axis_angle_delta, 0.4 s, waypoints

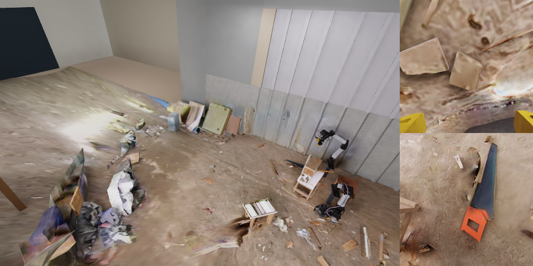R 275 -314 305, 46 -1 -89, -2 -100 0, 94. L 30 603 -173, 5 9 -99, 100 -6 5, 59. Camera 1019 2453 2089, 32 -75 -58, -92 -39 0

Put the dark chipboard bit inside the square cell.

right position: 0.0 0.0 0.0; gripper: 9.4
left position: -0.1 0.2 -2.8; rotation: -0.09 0.01 1.00 32.2; gripper: 6.0
